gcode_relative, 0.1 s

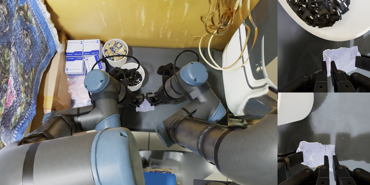R 363 8 29, -5 38 -93, 11 -92 -38, 8. L 353 80 27, 5 -36 -93, 10 -92 37, 8. Camera 74 31 1014, 32 4 -95, 6 -100 -2

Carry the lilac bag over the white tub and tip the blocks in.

T1 G91 G1 X0.0 Y0.0 Z-0.4 A0.0 B0.0 C0.0 S0.5
T2 G91 G1 X-0.3 Y-0.4 Z0.0 A0.0 B0.0 C0.0 S0.5
